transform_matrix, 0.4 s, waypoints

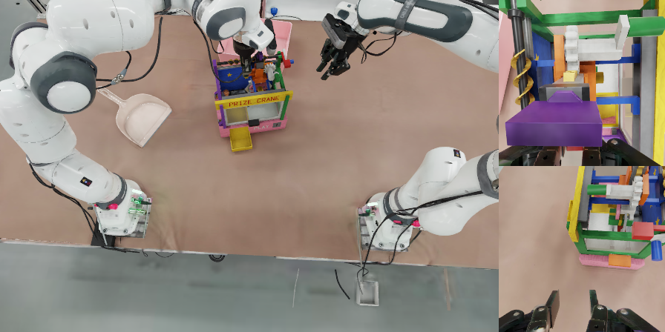R 416 -219 317, -23 36 -91, 93 35 -10, 35. L 430 54 286, 0 0 -100, -98 -19 0, 16. Camera -207 10 1090, 32 1 -95, 5 -100 1
right matrix: -0.277 0.933 -0.230 0.416 0.868 0.345 0.357 -0.219 0.413 -0.101 -0.905 0.317; gripper: 0.035
left matrix: 0.190 -0.982 0.000 0.430 -0.982 -0.190 -0.001 0.054 0.001 0.000 -1.000 0.286; gripper: 0.016

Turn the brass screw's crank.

right matrix: -0.079 0.945 -0.317 0.466 0.782 0.256 0.568 -0.205 0.618 -0.203 -0.760 0.307; gripper: 0.034
left matrix: 0.181 -0.983 -0.027 0.413 -0.984 -0.181 -0.009 0.049 0.004 0.028 -1.000 0.287; gripper: 0.000
